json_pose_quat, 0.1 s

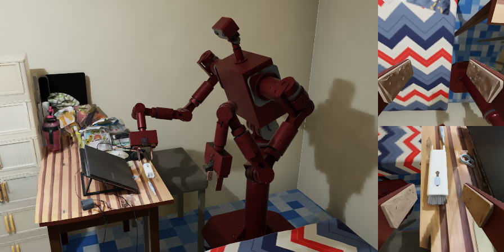R 613 -118 52, 9 66 -74, 99 -12 1, 59. L 477 408 153, 11 -2 -99, 0 -100 2, 74. Base. Camera 1026 1528 841, -35 -87 -34, -93 37 0
{"right": {"position": [0.613, -0.118, 0.052], "rotation": [0.232, -0.698, -0.620, -0.273], "gripper": 0.059}, "left": {"position": [0.477, 0.408, 0.153], "rotation": [0.012, 0.998, -0.001, 0.057], "gripper": 0.074}, "base": [0.000, 0.000, 0.000]}

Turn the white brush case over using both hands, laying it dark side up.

{"right": {"position": [0.614, -0.105, 0.037], "gripper": 0.060}, "left": {"rotation": [0.012, 0.998, 0.000, 0.056]}}
